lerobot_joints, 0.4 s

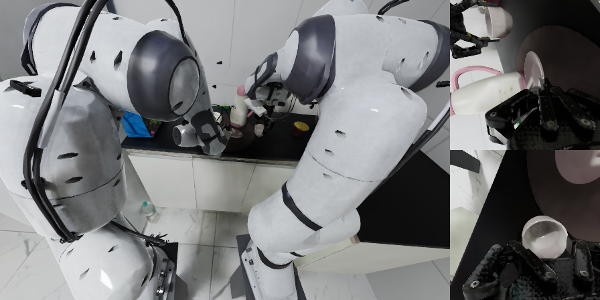R joints 3 8 -13 -123 1 131 57, 546 -314 90, -1 0 -100, 94 34 -1, 66. L joints -46 16 17 -132 -140 143 61, 539 -137 60, 54 -70 -46, -27 38 -89, 4. Camera -114 8 611, 69 -14 -71, -13 -99 7
{"right_j1.pos": 2.8, "right_j2.pos": 8.3, "right_j3.pos": -13.0, "right_j4.pos": -123.2, "right_j5.pos": 1.5, "right_j6.pos": 130.7, "right_j7.pos": 56.8, "right_grip.pos": 75, "left_j1.pos": -45.8, "left_j2.pos": 16.5, "left_j3.pos": 17.0, "left_j4.pos": -131.7, "left_j5.pos": -140.4, "left_j6.pos": 143.2, "left_j7.pos": 61.4, "left_grip.pos": 4}

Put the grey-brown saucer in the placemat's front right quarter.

{"right_j1.pos": 2.8, "right_j2.pos": 8.3, "right_j3.pos": -13.0, "right_j4.pos": -123.2, "right_j5.pos": 1.5, "right_j6.pos": 130.7, "right_j7.pos": 56.8, "right_grip.pos": 29, "left_j1.pos": -46.3, "left_j2.pos": 20.1, "left_j3.pos": 15.7, "left_j4.pos": -128.0, "left_j5.pos": -139.6, "left_j6.pos": 144.1, "left_j7.pos": 59.6, "left_grip.pos": 0}
